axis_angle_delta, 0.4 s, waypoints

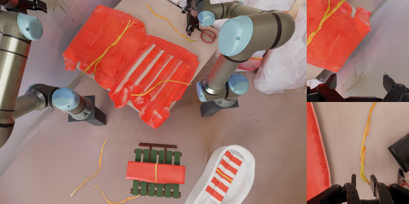R 435 -290 504, 0 0 -100, 74 -67 0, 30. L 373 511 830, 47 0 -88, -1 100 -1, 87. Camera -316 18 1514, 28 -2 -96, -9 -100 -1

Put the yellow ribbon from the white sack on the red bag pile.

right position: -0.4 -0.5 -7.1; rotation: 0.03 0.06 1.00 6.8; gripper: 3.0
